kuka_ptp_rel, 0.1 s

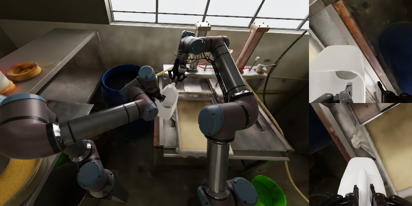R joints 105 -57 38 -56 -79 -140, 562 -34 381, -28 13 -95, -42 -91 0, 21. L joints 39 -96 106 -122 -80 -22, 472 75 313, 36 -18 -91, 46 89 0, 45. Camera -128 57 934, 67 4 -74, 9 -100 2

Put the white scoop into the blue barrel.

R: GRIP(0.3)
L: PTP_REL {A1 0.01, A2 0.00, A3 0.04, A4 -0.08, A5 -0.01, A6 0.01}
L: GRIP(40.6)
